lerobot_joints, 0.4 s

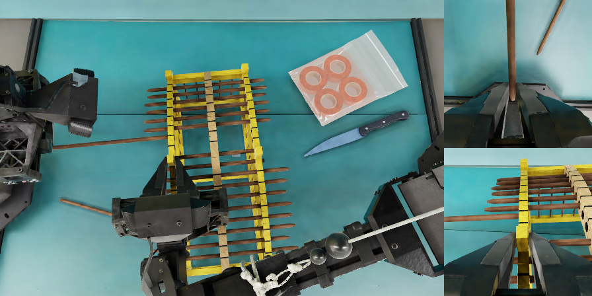R joints 22 49 -37 -69 99 108, -3 84 190, 94 11 -31, 10 -99 -5, 9. L joints 13 -30 43 -4 77 8, 28 275 176, -7 0 -100, -99 -10 7, 4. Camera -135 6 694, 29 1 -96, 0 -100 -1
{"right_j1.pos": 21.6, "right_j2.pos": 48.9, "right_j3.pos": -37.5, "right_j4.pos": -68.9, "right_j5.pos": 98.9, "right_j6.pos": 107.5, "right_grip.pos": 15, "left_j1.pos": 13.1, "left_j2.pos": -30.0, "left_j3.pos": 43.3, "left_j4.pos": -3.8, "left_j5.pos": 77.3, "left_j6.pos": 8.4, "left_grip.pos": 7}

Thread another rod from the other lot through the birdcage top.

{"right_j1.pos": 21.5, "right_j2.pos": 50.0, "right_j3.pos": -37.4, "right_j4.pos": -68.0, "right_j5.pos": 98.7, "right_j6.pos": 107.2, "right_grip.pos": 0, "left_j1.pos": 12.4, "left_j2.pos": -29.1, "left_j3.pos": 42.7, "left_j4.pos": -3.7, "left_j5.pos": 76.9, "left_j6.pos": 7.7, "left_grip.pos": 0}
